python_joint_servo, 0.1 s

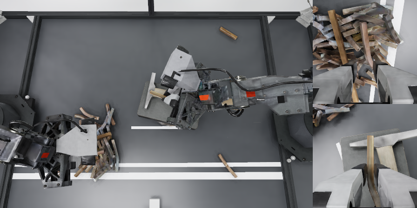R joints -2 -1 30 -26 29 40, 52 -33 163, 22 60 -77, 93 -37 -2, 8. L joints -20 -14 39 6 55 -29, -84 185 136, 2 -19 -98, -99 -10 0, 19. Camera -131 -13 704, 29 1 -96, 0 -100 -1
right.servo_j([-0.042, -0.021, 0.516, -0.453, 0.499, 0.702])
right.gripper.move(0.008)
left.servo_j([-0.348, -0.250, 0.679, 0.099, 0.964, -0.507])
left.gripper.move(0.019)

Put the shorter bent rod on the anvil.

right.servo_j([0.025, -0.029, 0.591, -0.556, 0.499, 0.837])
right.gripper.move(0.000)
left.gripper.move(0.020)
